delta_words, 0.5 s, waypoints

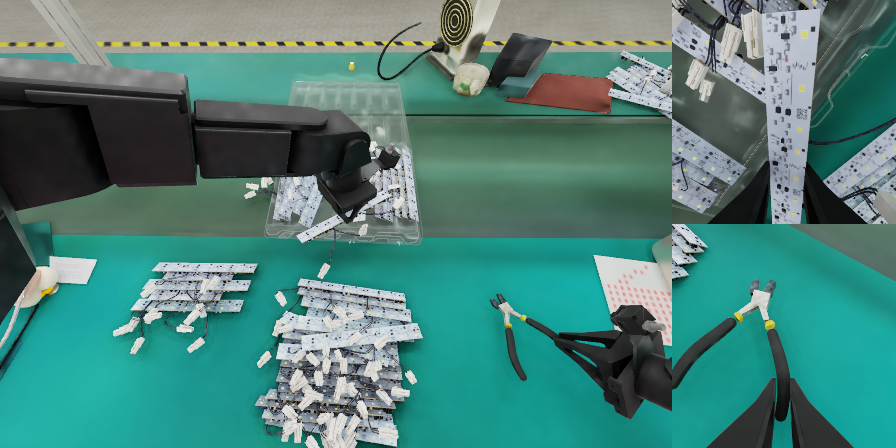R 342 486 72, -43 73 54, 79 2 61, 11. L 12 470 296, 4 99 -9, 52 -10 -85, 24. Base. Camera 544, -1 87 50, 100 1 0

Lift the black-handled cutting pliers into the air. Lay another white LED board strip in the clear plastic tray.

R left 40 up 45 away 37 tipaway 1 ccw 15 close 11 L left 9 down 2 away 82 ccw 34 close 4 B500500500
